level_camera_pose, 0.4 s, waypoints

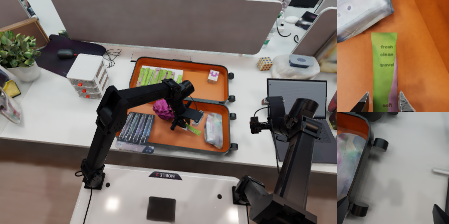R 387 655 354, -4 83 56, 100 0 7, 88. L 101 783 404, 40 88 -27, -52 -2 -85, 25. Camera 842, 2 85 52, 100 -2 0
R597664339496583556600500507088 L525696351540588473448498415025

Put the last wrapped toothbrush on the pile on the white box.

L520676360543590491484498401000
